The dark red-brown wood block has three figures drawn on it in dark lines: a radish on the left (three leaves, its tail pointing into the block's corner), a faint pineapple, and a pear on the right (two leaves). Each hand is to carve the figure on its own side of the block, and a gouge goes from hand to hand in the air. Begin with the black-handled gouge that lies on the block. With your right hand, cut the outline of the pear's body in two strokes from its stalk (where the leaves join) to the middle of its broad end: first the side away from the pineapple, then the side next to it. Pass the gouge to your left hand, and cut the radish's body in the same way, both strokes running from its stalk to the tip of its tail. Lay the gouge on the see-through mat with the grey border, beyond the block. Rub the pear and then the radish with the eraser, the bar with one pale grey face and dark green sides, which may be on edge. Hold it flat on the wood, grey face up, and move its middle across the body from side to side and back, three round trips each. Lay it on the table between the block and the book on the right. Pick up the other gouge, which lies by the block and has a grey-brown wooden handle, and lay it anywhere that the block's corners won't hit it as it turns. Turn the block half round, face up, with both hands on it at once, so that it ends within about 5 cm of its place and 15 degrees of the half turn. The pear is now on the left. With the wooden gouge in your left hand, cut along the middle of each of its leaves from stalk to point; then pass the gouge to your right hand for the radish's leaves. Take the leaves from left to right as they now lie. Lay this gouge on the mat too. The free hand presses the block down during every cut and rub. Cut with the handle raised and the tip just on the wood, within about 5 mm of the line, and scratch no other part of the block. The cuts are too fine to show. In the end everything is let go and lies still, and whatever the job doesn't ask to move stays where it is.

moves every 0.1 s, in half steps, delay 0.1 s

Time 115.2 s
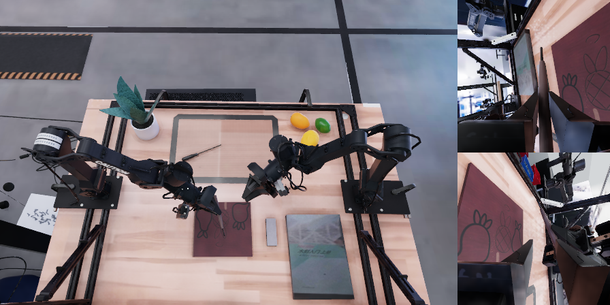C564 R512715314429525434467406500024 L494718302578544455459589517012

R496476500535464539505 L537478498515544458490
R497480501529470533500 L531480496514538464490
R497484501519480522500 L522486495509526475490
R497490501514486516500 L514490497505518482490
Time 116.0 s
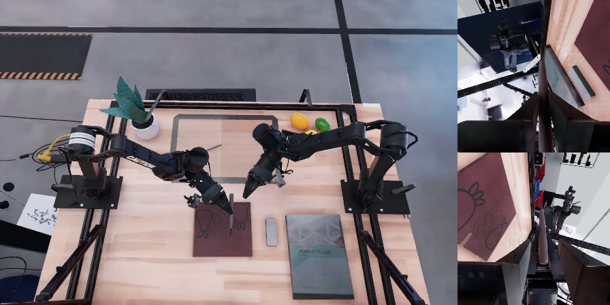C564 R511710313443526422499405468030 L502714301569525432499594534012

hold
R481500493
R466504483
R462504481
R465504485
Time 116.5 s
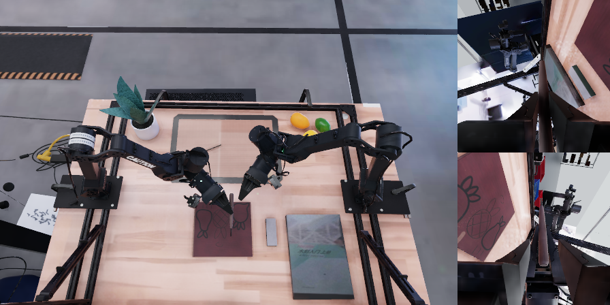C564 R507711311443526422499405468030 L502714301569525432499594534012

R472502489
R475502491
R486500496502500501470
R496500500502500501470
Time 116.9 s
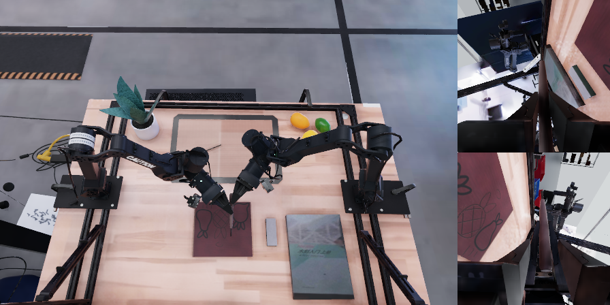C564 R502711309443526422499405468024 L502714301569525432499594534012

R500502500500500500482
R500502500500500500488
R500500500500500500488
R500500500500500500488
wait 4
L500500500500500500518
L500500500500500500518
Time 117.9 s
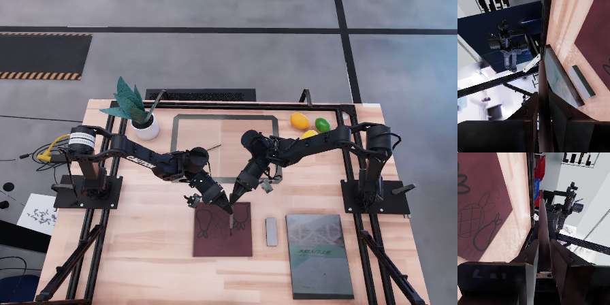C564 R502711309443526422499405468012 L502714301569525433499594534013

L500500500500500500515
hold
hold
hold
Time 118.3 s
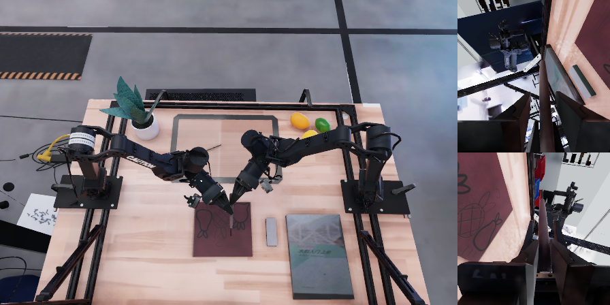C564 R502711309443526422499405468012 L502714301569525433499594534028

hold
L484496514
L467492529
R505506503498508492490 L452494541492496505500
R510510506495516485490 L446494544486490510500
R520516510491528473490 L454510530468474524496
